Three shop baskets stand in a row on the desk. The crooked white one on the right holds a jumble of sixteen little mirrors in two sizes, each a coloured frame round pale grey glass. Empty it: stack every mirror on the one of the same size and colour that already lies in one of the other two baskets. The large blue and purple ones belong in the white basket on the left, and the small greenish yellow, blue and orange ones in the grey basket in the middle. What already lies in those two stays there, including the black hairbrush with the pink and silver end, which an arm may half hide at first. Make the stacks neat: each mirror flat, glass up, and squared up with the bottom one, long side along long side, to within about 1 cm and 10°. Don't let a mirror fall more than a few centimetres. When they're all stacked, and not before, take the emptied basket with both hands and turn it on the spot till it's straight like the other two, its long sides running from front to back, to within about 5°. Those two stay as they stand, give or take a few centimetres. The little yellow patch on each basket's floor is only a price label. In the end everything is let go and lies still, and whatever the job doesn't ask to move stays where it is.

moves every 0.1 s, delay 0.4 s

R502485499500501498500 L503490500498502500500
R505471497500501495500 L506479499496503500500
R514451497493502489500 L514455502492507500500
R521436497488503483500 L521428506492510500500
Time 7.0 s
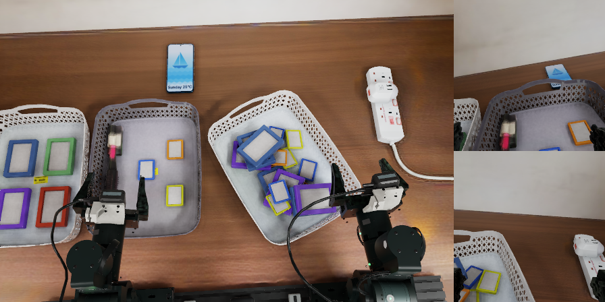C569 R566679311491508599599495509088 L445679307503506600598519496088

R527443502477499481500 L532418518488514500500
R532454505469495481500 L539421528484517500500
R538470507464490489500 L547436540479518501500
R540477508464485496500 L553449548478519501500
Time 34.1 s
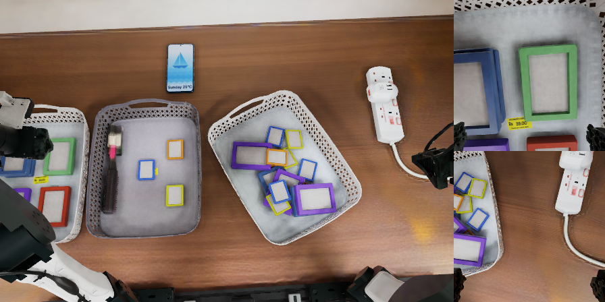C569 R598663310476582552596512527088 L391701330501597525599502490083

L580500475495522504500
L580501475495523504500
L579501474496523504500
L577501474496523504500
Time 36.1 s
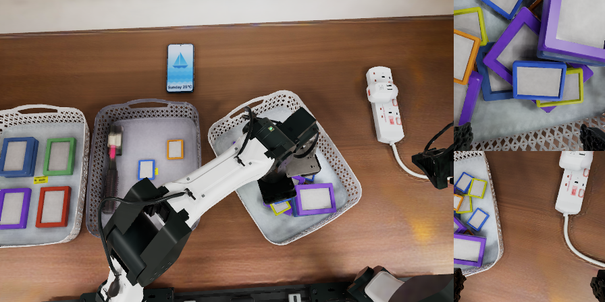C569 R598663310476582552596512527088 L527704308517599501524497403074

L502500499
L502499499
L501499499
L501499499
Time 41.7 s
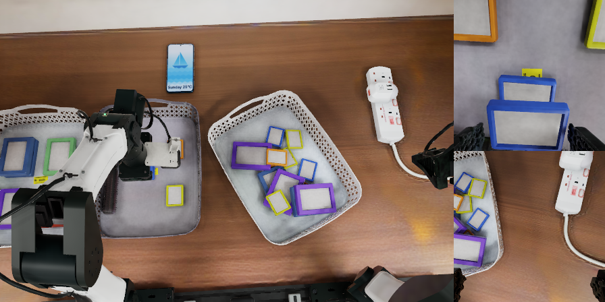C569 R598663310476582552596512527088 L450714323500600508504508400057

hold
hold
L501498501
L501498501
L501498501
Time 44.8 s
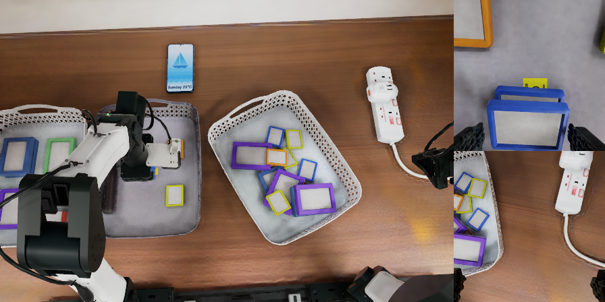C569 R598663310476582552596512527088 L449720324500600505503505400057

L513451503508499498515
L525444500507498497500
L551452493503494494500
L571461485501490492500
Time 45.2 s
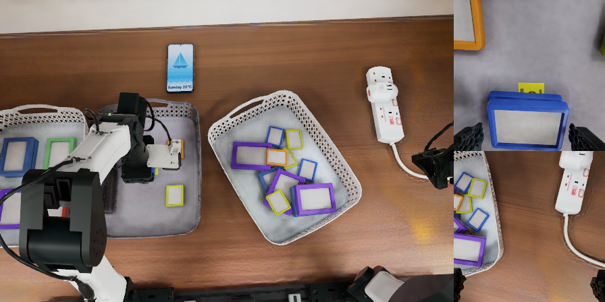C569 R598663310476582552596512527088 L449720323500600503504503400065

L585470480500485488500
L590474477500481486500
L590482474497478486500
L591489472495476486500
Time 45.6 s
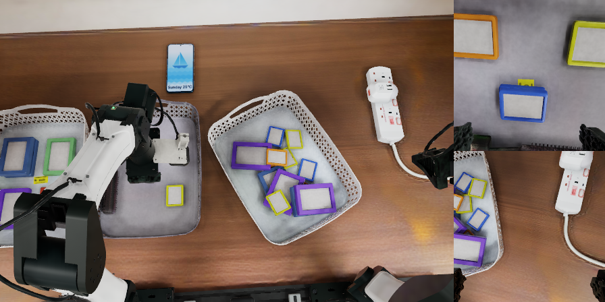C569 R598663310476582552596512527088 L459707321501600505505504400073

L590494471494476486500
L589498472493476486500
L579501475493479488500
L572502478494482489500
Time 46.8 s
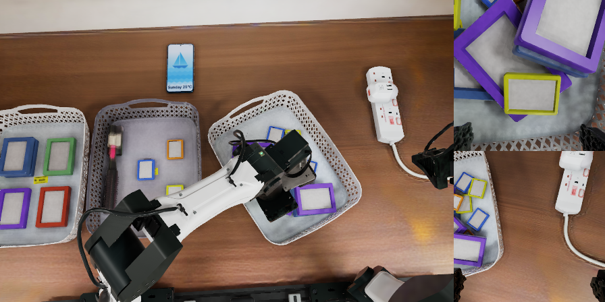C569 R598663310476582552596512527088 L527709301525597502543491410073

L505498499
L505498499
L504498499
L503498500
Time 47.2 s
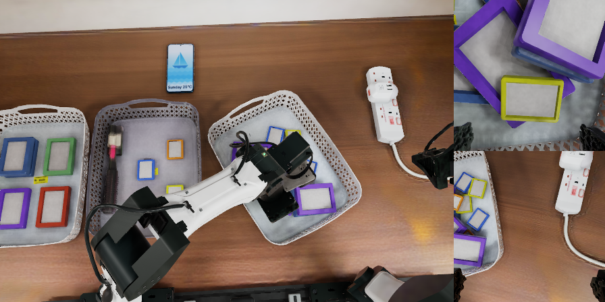C569 R598663310476582552596512527088 L528711301524597501544490411073

L502499500
hold
hold
hold
hold
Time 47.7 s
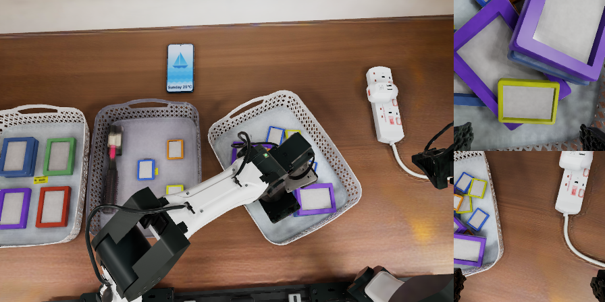C569 R598663310476582552596512527088 L528710301525597501544490411073

L501508500499501501500
L501515499498501502500
L501519498497502503500
L500519497497502503500
L501514498498502502500
L502509499
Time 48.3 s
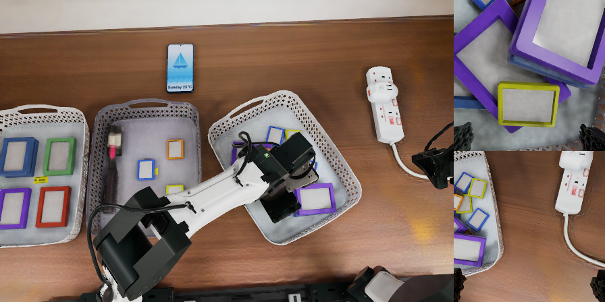C569 R598663310476582552596512527088 L529712301525597501544490411073

L501504499
hold
hold
hold
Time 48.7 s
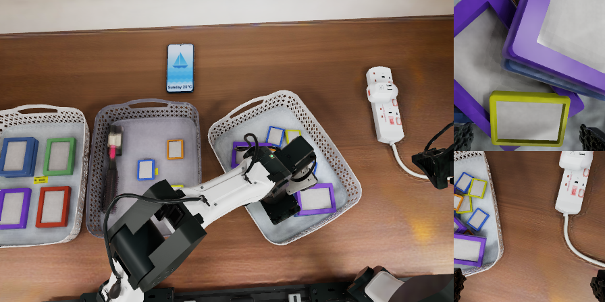C569 R598663310476582552596512527088 L529718301521598498544489411073

hold
hold
hold
hold
hold
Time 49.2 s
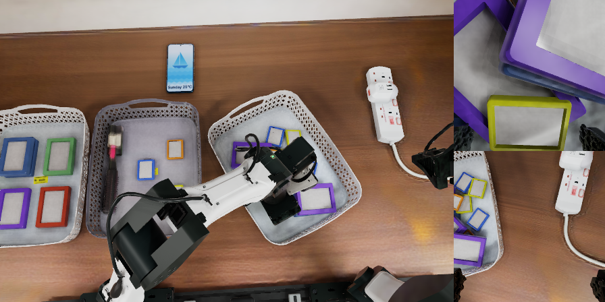C569 R598663310476582552596512527088 L529718301521598498543489411073

hold
L500501500500500500476
L500500500500500500476
L499500500500500500489
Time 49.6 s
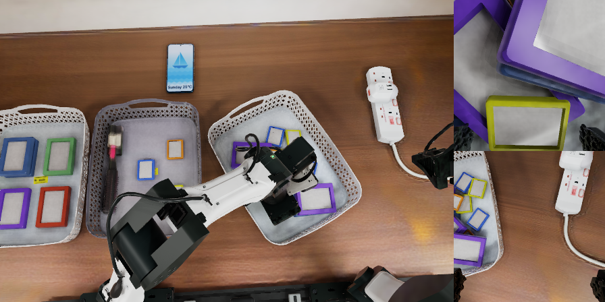C569 R598663310476582552596512527088 L529718301521598498542489410073

L499500500500500500493
L499500500500500500493
L499501499500500500493
L499484500502500498460
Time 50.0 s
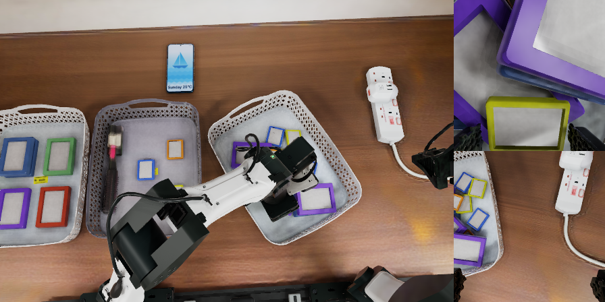C569 R598663310476582552596512527088 L530718301522598498542489410057

L499467501504500495490
L489452502505501494490
L480441504506501494490
L461438504507504496490
L445442507508506499490
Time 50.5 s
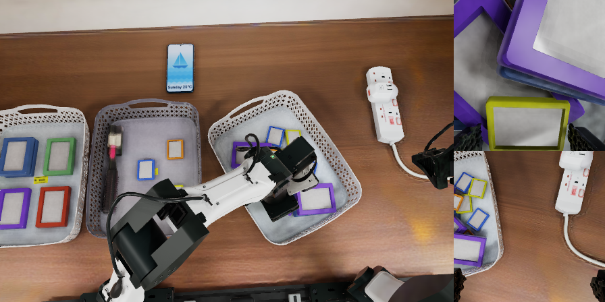C569 R598663310476582552596512527088 L529718301522598498542489410057

L431450508509509502490
L424459507510513504490
L419469506511515506490
L416476506512517507490
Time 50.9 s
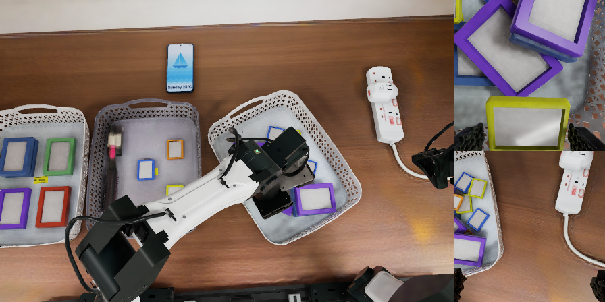C569 R598663310476582552596512527088 L522701300525597502539491408057

L417487507512518508490
L418497507511519509490
L431516506509518509490
L443531504507517509490
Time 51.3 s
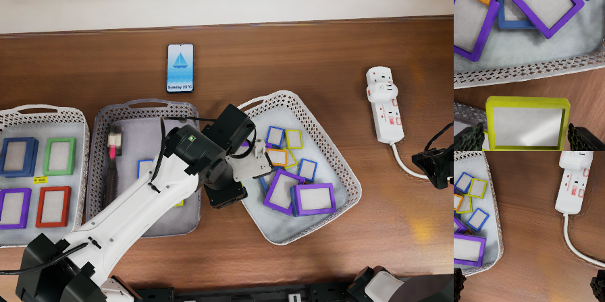C569 R598663310476582552596512527088 L499686303525597507531499405057

L461546503507515508490
L471554501506512507490
L481555496499509507490
L486554492493505507490
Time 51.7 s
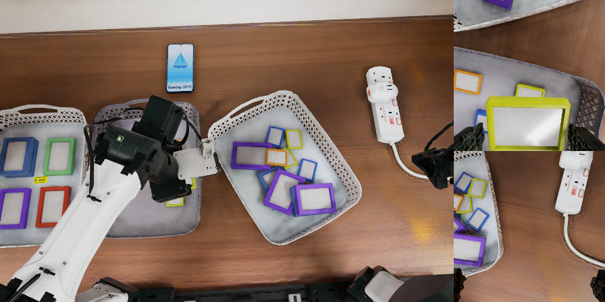C569 R598663310476582552596512527088 L475686307522597514518510402057

L490545493491502506490
L491535492491500506490
L491519494495499505490
L492511495497499504490
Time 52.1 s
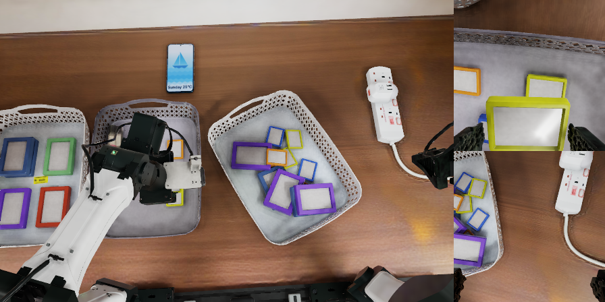C569 R598663310476582552596512527088 L469702309520596518506517402057

L492507495498499503490
L492507494498499503490
L493507494498499503490
L493507494498499503490
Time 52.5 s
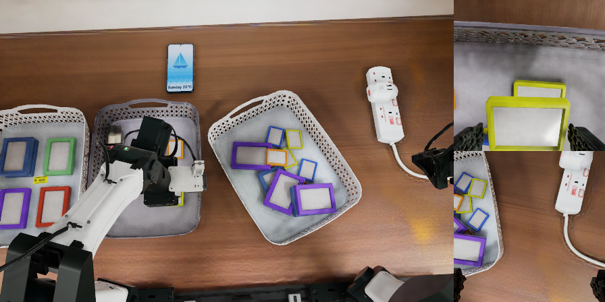C569 R598663310476582552596512527088 L468711309517598511503510401057

L494505496498499502490
L495503498
L496502499
L498501498
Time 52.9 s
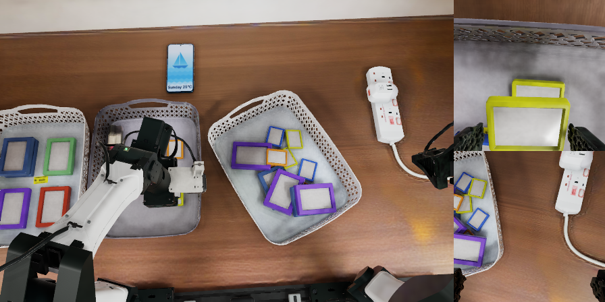C569 R598663310476582552596512527088 L468712308516598510503510401057

L499501498
hold
hold
hold
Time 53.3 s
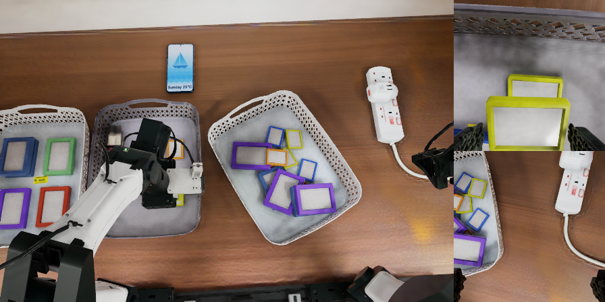C569 R598663310476582552596512527088 L467713308515598509503509400057

L501508500497500501490
L502517500495500502490
L502521501494500502490
L503518502496500502490
L503512503497499501490
L503509503
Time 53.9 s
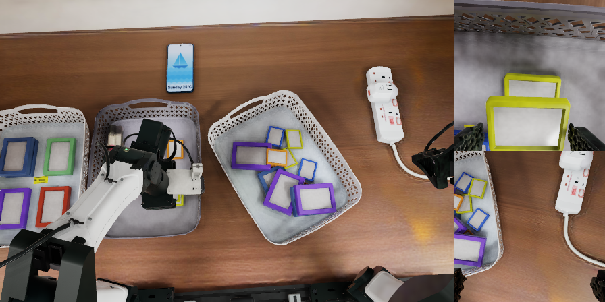C569 R598663310476582552596512527088 L466714307514599507503506400057

L504504504
L504501504
L503500503
L503500503
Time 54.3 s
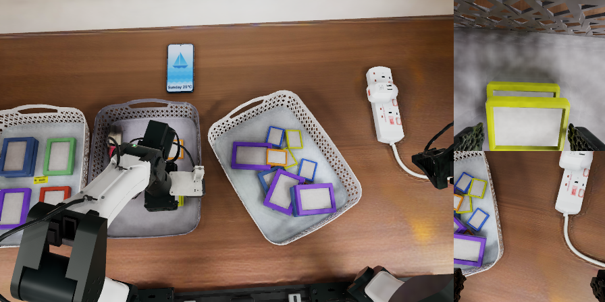C569 R598663310476582552596512527088 L466721306512599500503500400057

L503500503
L503499503
L503499502
L503499502
L503483504504501499517
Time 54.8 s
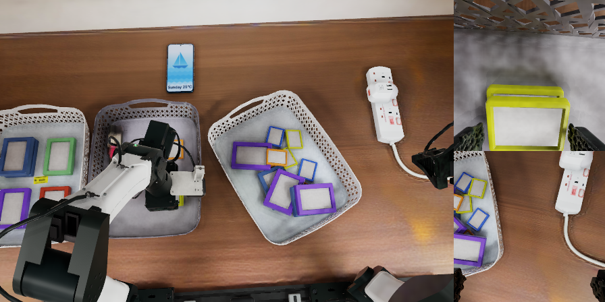C569 R598663310476582552596512527088 L466722307512599500504500400057

L503468505508501497517
L508448508508501498515
L514434513507501498500
L531441521504502500500
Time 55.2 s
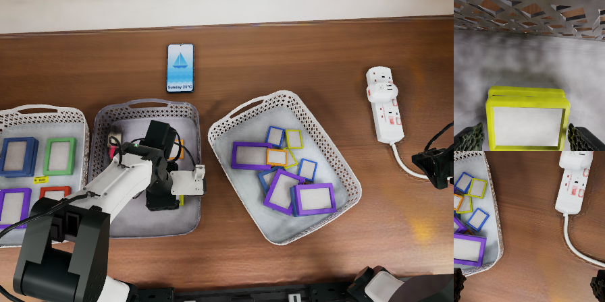C569 R598663310476582552596512527088 L467722307512599500505500400057

L543454524502502502500
L561471527501502503494
L570484529501501504494
L576493530503500504491
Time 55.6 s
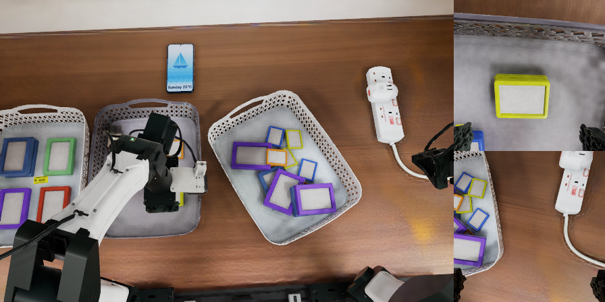C569 R598663310476582552596512527088 L469709306512599500503500400073

L577497531504500504493
L573503530504500504490
L570506530505500503493
L560508527505499502500
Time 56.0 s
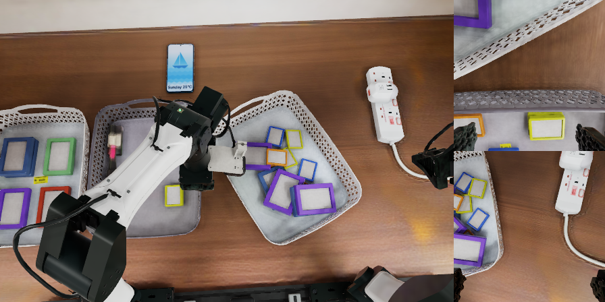C569 R598663310476582552596512527088 L490700315508600500495500400066

L553508524505499501500
L536509518503498500500
L524512514
L511512509501499501500
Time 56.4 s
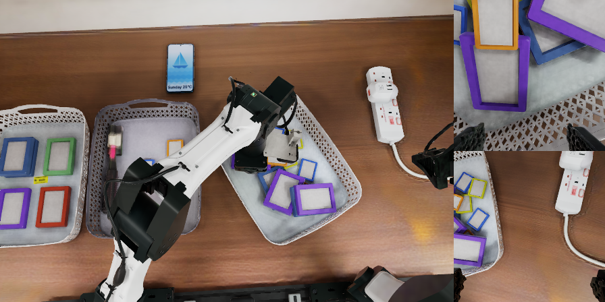C569 R598663310476582552596512527088 L517703324504600502491502400055

L505512505500499502500
L502506503
L502500503
L503496503
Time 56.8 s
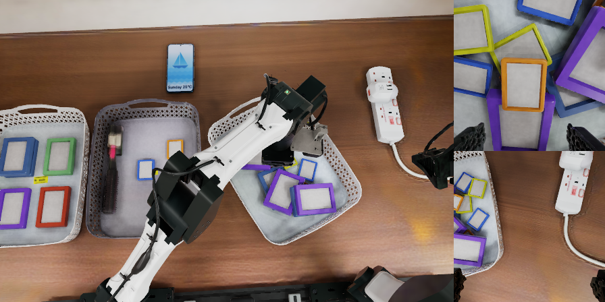C569 R598663310476582552596512527088 L529709329503600504492504400055

L503496503
L502497502
L502497502
L502497502
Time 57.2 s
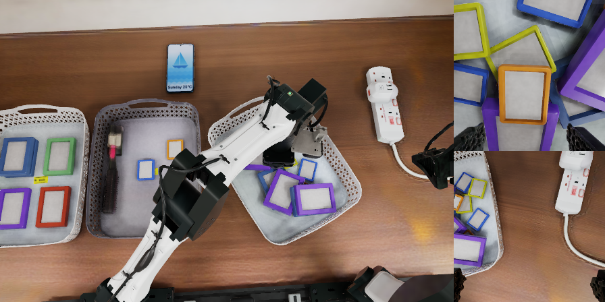C569 R598663310476582552596512527088 L529712329501600503493503400055

L501498501
hold
hold
hold
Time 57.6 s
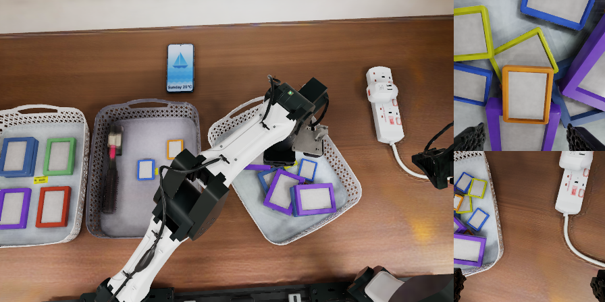C569 R598663310476582552596512527088 L529711329502600503493504400055

L499508500499500501500
L498516500498500502500
L498520500497500503500
L499520501497500503500
L500515502
L500509502
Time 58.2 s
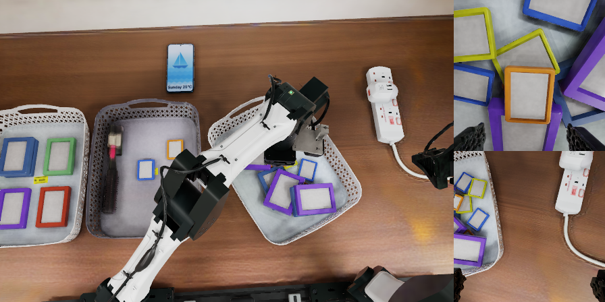C569 R598663310476582552596512527088 L530712330501600503493503400055

L500503502
L500501502
L499501501
L499501501
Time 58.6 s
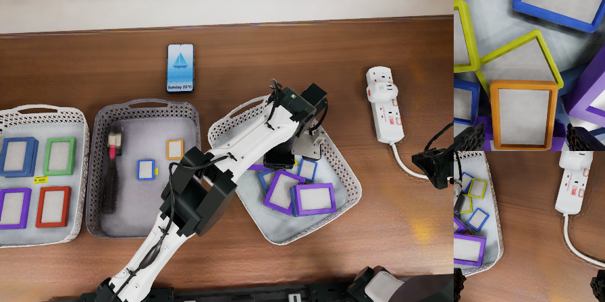C569 R598663310476582552596512527088 L529718329498600500493500400055

L499501501
L499501501
L498502501
L498501500
L497501499499500501476
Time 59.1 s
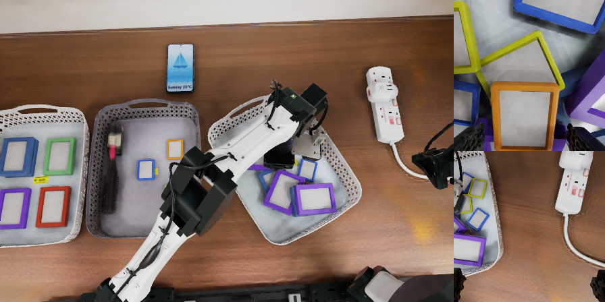C569 R598663310476582552596512527088 L529719329498600500493500400055

L497501499499500501476
L498502499499500501489
L498501499499501501493
L498501499499501501493
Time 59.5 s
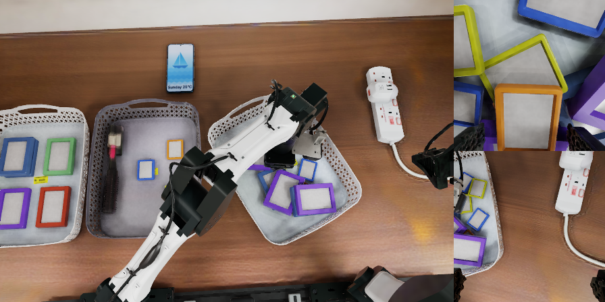C569 R598663310476582552596512527088 L530719330499600501493501400049

L499501499500501500494
L501482501502500497463
L500462501505500495490
L491446501506496494490
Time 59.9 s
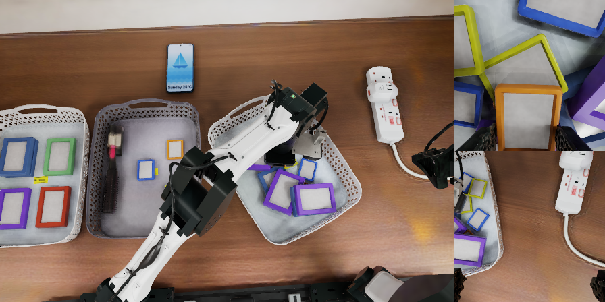C569 R598663310476582552596512527088 L530719330499600501492501400038

L481430503507492494490
L463426507509477492490
L447431511510464491490
L438447511509452491490
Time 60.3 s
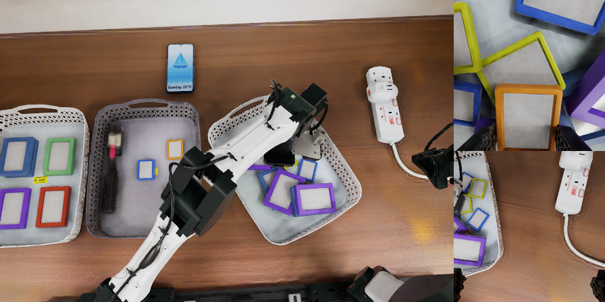C569 R598663310476582552596512527088 L529717329498600500492500400038

L439460511508447491490
L443471507507445491490
L445476506506444490490
L445478506507443489490
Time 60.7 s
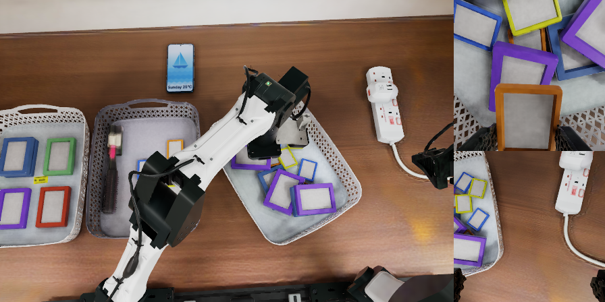C569 R598663310476582552596512527088 L516700329502600505513505401038

L443479507508443488490
L441486508508444488490
L441494508507446488490
L447508508506452489490
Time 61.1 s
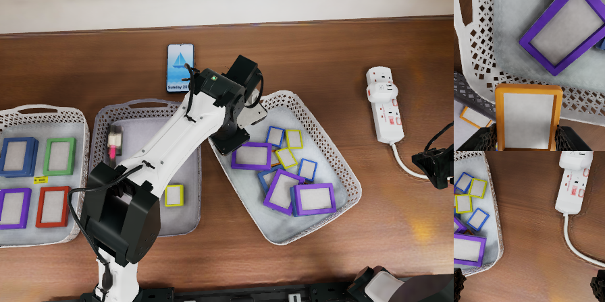C569 R598663310476582552596512527088 L496695331503599511563507423038

L454518507505459490490
L471532504501470493490
L485542501497479495490
L496534501496488497490
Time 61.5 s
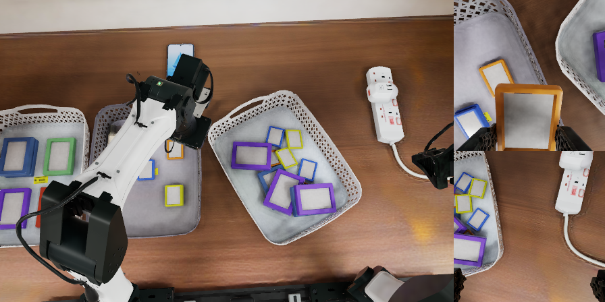C569 R598663310476582552596512527088 L476695334503598519595503468038

L498529499495493498490
L499513501498496498490
L500503503501497498490
L500499503501497498490
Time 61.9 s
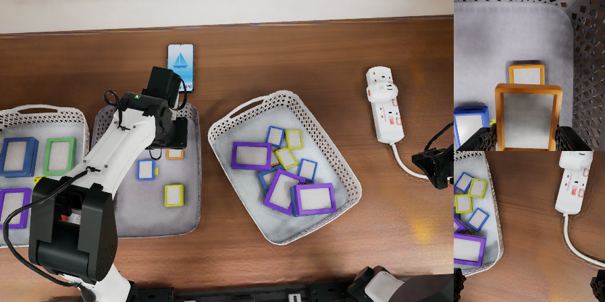C569 R598663310476582552596512527088 L466707335502598520600499498038

L500499502501497498490
L500499502501497498490
L500499502501498498490
L500500502
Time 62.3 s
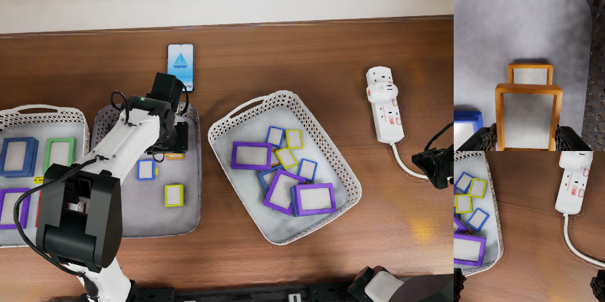C569 R598663310476582552596512527088 L466713335501599516600499500038

hold
hold
hold
hold
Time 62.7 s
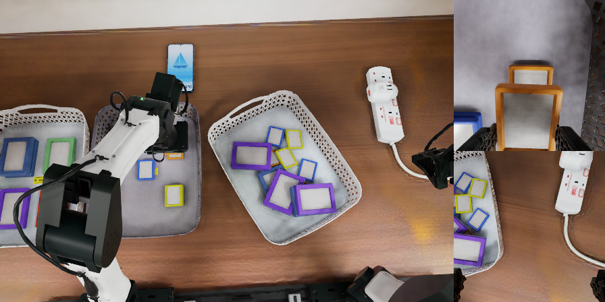C569 R598663310476582552596512527088 L466713335501599517600499502038

hold
hold
L501507501499500500504
L501516503497500501500
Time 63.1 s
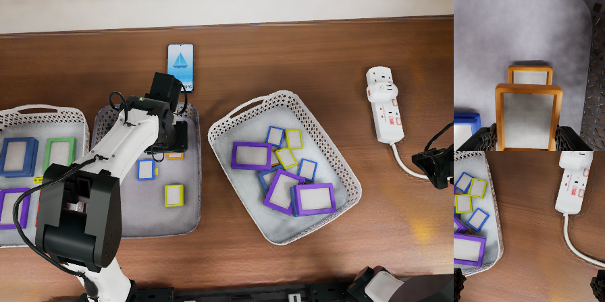C569 R598663310476582552596512527088 L466713335502599517600498502038

L501521502496499501500
L501522502495499501500
L501515503
L501510504
L501505505
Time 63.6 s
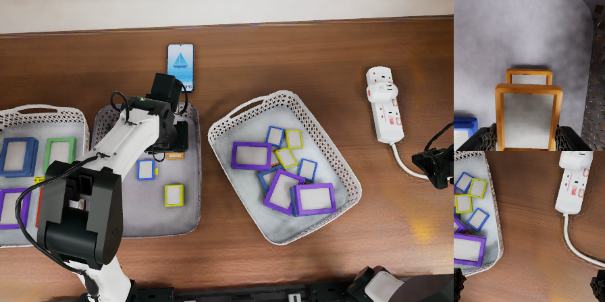C569 R598663310476582552596512527088 L466716336502599516600498503038

L501503502
L500502501
hold
hold
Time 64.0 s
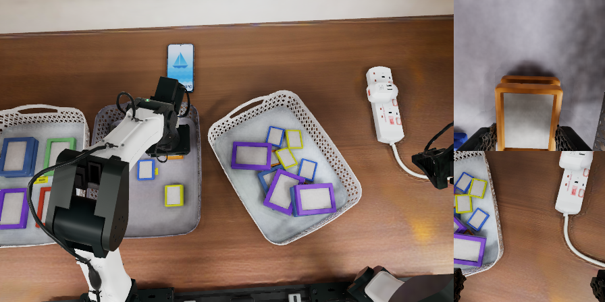C569 R598663310476582552596512527088 L466721336501599513600498503038

L500501501
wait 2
L501482504503500500518
L501463505507500499518
L505444505507508499510
L510426509508516499500
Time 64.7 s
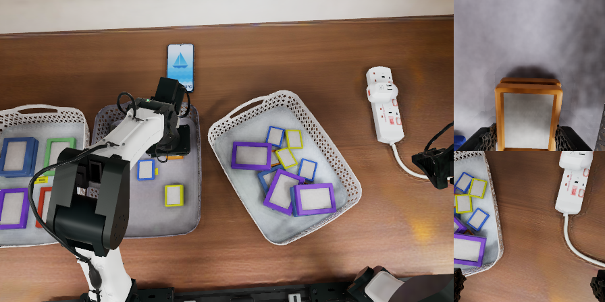C569 R598663310476582552596512527088 L466721336501599512600499503038

L524432511506530500500
L535448508503542501500
L546467502502551501510
L552480500502555500510
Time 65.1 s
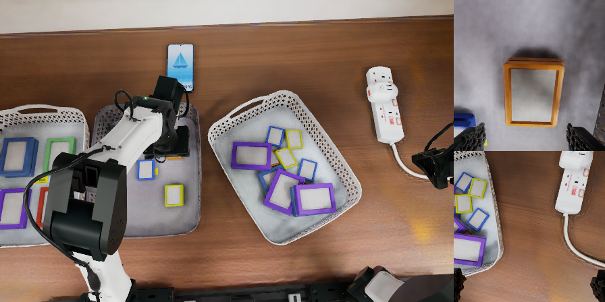C569 R598663310476582552596512527088 L466715333500600509600500501055

L552493497502557501514
L551498496502557501509
L551501496503558500514
L551503496504558499510
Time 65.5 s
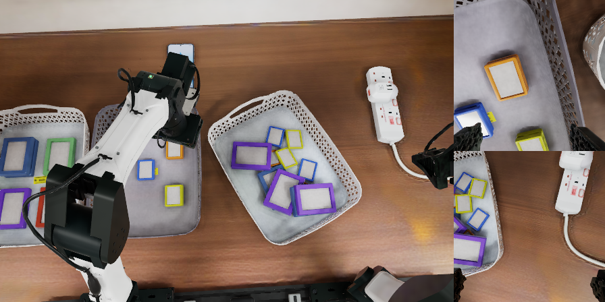C569 R598663310476582552596512527088 L475700335503600509594500465062

L552506496505557499505
L553507497507556498500
L553509497507550497500
L551510497506546497500
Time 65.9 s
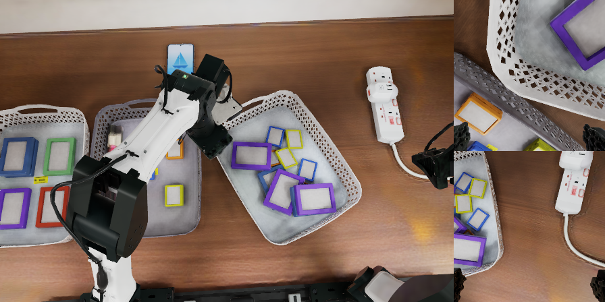C569 R598663310476582552596512527088 L490702334507600506561501421080

L542513498504533497500
L533515498503523497500
L521513499501513498500
L515511499500508499500
